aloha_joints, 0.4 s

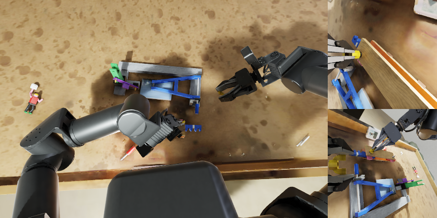R joints 73 -122 -31 -84 -79 -9 66, 406 -257 150, -18 81 -55, 92 -6 -39, 43. L joints -53 21 -73 -112 -75 -64 -56, 313 -84 101, 25 -42 -87, 85 52 0, 7. Camera 146 -2 848, 30 -4 -95, -11 -99 0
[-0.930, 0.368, -1.266, -1.949, -1.310, -1.125, -0.969, 0.07, 1.271, -2.134, -0.536, -1.468, -1.381, -0.157, 1.144, 0.41]

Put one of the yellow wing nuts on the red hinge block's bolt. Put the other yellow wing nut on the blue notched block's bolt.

[-0.929, 0.368, -1.267, -1.948, -1.308, -1.121, -0.972, 0.19, 1.271, -2.134, -0.536, -1.468, -1.381, -0.157, 1.144, 0.27]
